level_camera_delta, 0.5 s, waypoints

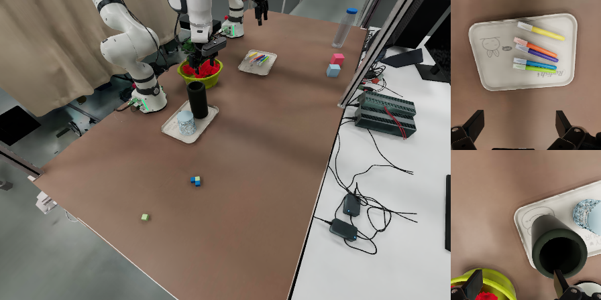R -112 512 853, -5 100 8, -72 2 -69, 89. L 228 498 1349, 23 97 -12, 48 0 88, 88. Camera 765, -2 81 58, 100 2 0

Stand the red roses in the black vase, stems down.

R515505570534432505499 L500500500500500500501
